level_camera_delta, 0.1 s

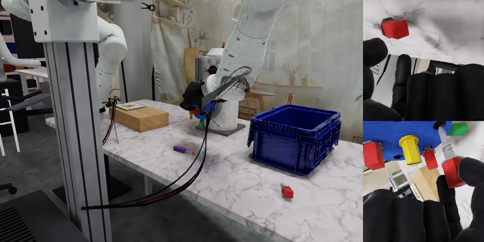R 54 240 931, 10 91 41, 68 24 -70, 15, tips -10 -145 193, -1 -159 184, -30 -138 94, -13 -136 83, 2 -128 80. L -398 323 1362, 53 67 52, -70 -1 71, 22, tips -31 152 184, -20 170 179, -29 139 86, -18 136 76, 1 130 70. Camera 371, 0 29 96, 100 0 0

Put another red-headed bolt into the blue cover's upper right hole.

R500500500500500500485t500500500i500500500 L504499507496501502503t501501500
